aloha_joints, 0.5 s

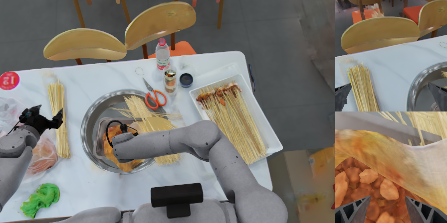R joints -27 -102 -23 -64 134 3 -65, 382 165 11, 41 1 -91, 16 -99 6, 36. L joints 76 11 -44 -100 -88 1 -10, 457 430 233, 79 -20 -58, -25 -97 -2, 83. Camera 9 17 1285, 35 -2 -94, -10 -100 -1
[1.333, 0.193, -0.766, -1.750, -1.540, 0.022, -0.170, 1.00, -0.471, -1.786, -0.398, -1.109, 2.335, 0.052, -1.126, 0.44]

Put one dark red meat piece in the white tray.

[1.333, 0.193, -0.766, -1.750, -1.540, 0.022, -0.170, 1.00, -0.474, -1.783, -0.393, -1.107, 2.335, 0.054, -1.131, 0.45]
